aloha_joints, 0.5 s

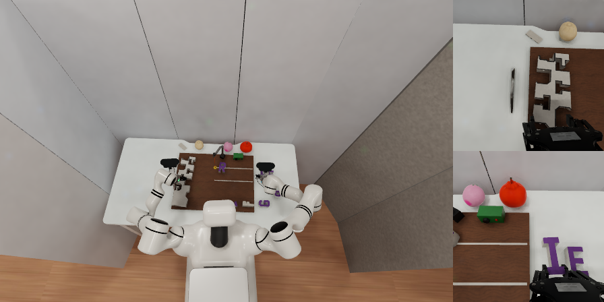R joints 45 79 -152 -90 29 52 79, 436 -240 76, 50 -1 -87, -1 -100 1, 30. L joints -22 -103 98 97 -27 -87 -31, 386 267 107, 35 2 -94, 7 -100 0, 61. Camera -140 -18 1452, 48 0 -88, 3 -100 1
[-0.376, -1.795, 1.717, 1.697, -0.467, -1.524, -0.542, 0.99, 0.778, 1.386, -2.655, -1.568, 0.503, 0.905, 1.373, 0.49]

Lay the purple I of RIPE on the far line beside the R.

[-0.376, -1.795, 1.717, 1.697, -0.467, -1.524, -0.542, 1.00, 0.908, 1.591, -2.644, -1.429, 0.496, 1.011, 1.417, 0.30]
